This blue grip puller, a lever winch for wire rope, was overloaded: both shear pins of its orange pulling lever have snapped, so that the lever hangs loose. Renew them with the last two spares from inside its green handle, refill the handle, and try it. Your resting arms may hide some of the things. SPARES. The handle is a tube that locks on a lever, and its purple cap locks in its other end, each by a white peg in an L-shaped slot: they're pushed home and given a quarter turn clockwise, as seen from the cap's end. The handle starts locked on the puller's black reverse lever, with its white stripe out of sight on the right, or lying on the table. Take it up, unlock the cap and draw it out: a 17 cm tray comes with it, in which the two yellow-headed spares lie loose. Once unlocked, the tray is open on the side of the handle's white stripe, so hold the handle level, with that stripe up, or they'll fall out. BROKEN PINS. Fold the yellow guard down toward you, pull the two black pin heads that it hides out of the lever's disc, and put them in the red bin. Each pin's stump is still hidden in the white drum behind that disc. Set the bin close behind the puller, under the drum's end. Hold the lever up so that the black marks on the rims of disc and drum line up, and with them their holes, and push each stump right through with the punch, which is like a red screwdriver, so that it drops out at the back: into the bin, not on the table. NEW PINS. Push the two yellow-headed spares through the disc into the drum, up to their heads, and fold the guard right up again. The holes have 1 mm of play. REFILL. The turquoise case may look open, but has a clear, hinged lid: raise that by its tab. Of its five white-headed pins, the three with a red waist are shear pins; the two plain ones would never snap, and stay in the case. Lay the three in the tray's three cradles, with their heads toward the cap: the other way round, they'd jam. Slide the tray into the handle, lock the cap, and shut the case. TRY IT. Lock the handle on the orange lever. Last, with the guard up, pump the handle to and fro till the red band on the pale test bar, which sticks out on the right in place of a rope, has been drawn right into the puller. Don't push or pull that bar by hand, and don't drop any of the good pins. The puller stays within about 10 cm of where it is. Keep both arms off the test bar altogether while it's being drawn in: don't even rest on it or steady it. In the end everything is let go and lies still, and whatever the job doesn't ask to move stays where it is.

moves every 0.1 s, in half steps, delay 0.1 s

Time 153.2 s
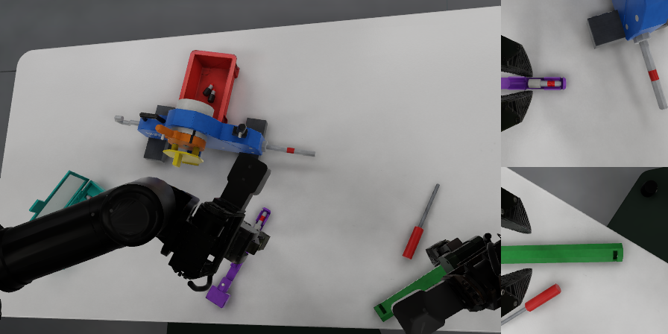C572 R544703249495600497449500586045e578590186 L461706270508598516588500453019e377627238

L388462491500454500500e383486470
L373486487500450500500
L364502478498446500500
L368500479498444500500
L368498479500446500500
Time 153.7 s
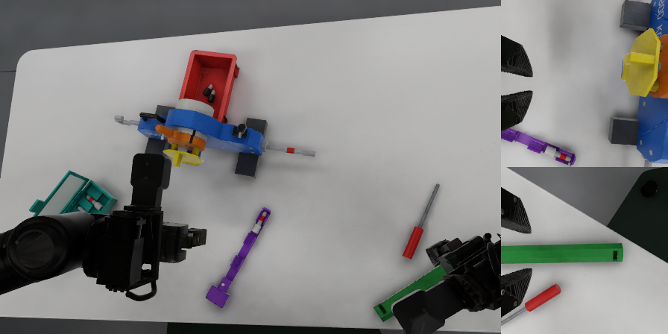C572 R544703249495600497449500586045e578590186 L429701267500598517600500499019e351624227

L365498480500446500500e404464428
L365498482500444500500e414454430
L365500480500444500500
L368500479498446500500
L367500481498446500500
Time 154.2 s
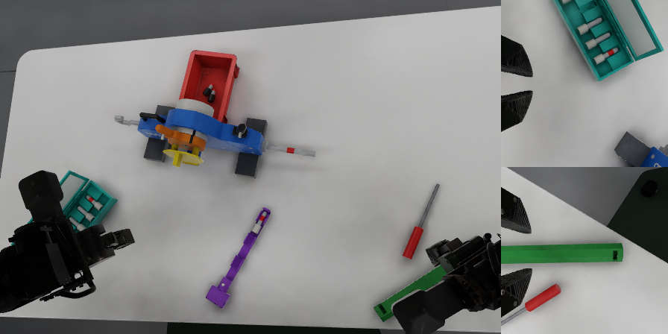C572 R544703249495600497449500586045e578590186 L395701263492598515588500548019e330616209

L367498485500444500500
L365498482500444500500
L396514494500460500500
L425530503500476502500
L463524504500490500500
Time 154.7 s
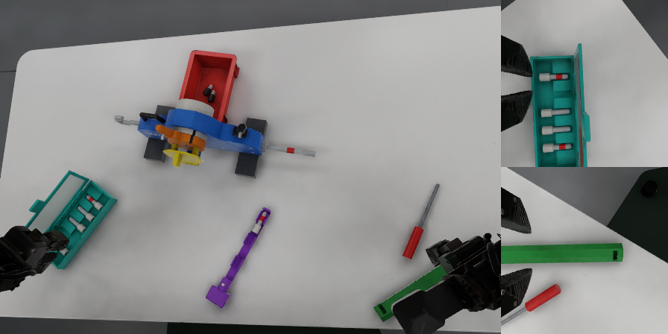C572 R544703249495600497449500586045e578590186 L367704262487598512563499578019e321606197

L486510498
hold
hold
hold
L502520498
L502540498498498500500
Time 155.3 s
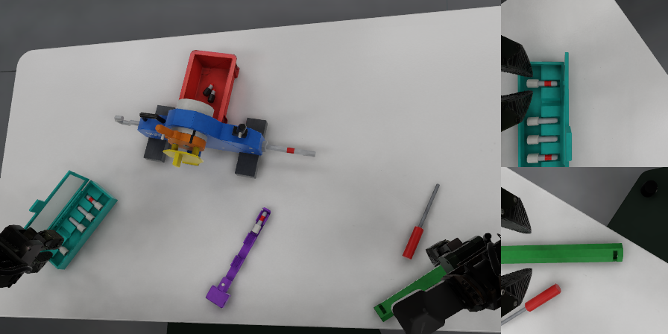C572 R544703249495600497449500586045e578590186 L365706262487598512561499579019e321606196

L502542496
L502534498
L500518500500500500480
L500506500500500500480
L500502500500500500487
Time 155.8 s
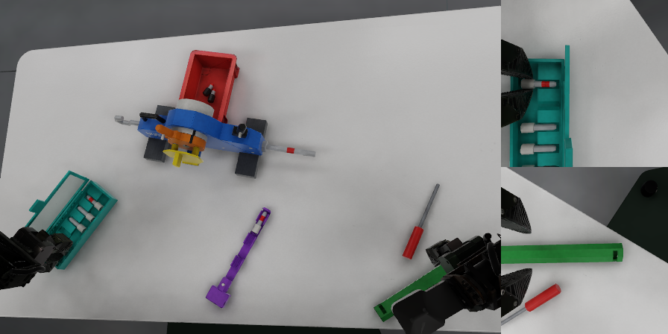C572 R544703249495600497449500586045e578590186 L365712262487599510561500579012e322609198

L500502500500500500489
L500500500500500500489
L500500500500500500489
L500472500
L500444500
L541434507502518500490
L582442507502538500490
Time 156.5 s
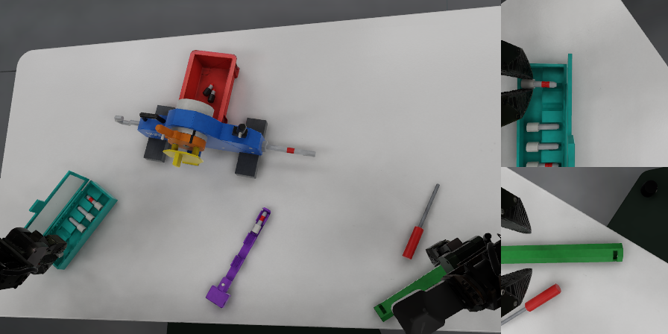C572 R544703249495600497449500586045e578590186 L367705261486598510564501577012e323608199

L618468506502550498490
L628486507502554498490
L635498500500558498490
L633498501502558498490
L629498503502556500490
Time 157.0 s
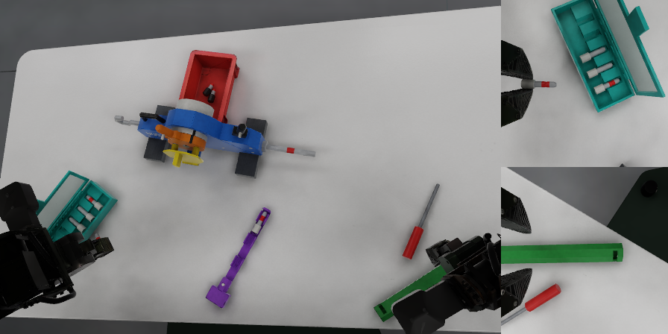C572 R544703249495600497449500586045e578590186 L399702261494599516593500537012e331616210

L631498503500556500490
L631498503500556500490
L628496505502556500490
L628498505502556500490
L628498505502556500490
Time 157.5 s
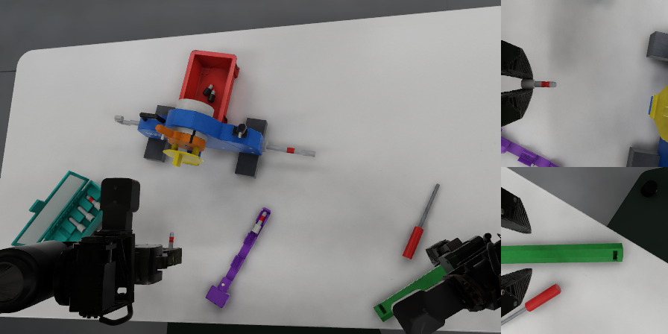C572 R544703249495600497449500586045e578590186 L432702260502599516599500486012e350624227

L630500505502556498490
L630502505502556500490e615476572
L586526508502538500490e585480548
L541546509502520502490
L505538505502506504490
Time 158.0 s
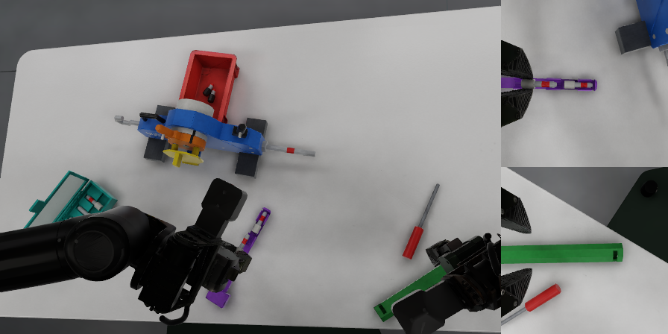C572 R544703249495600497449500586045e578590186 L457708260509598515587500450012e371624240

L504510498
hold
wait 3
L500508502
L500518504
L500522500
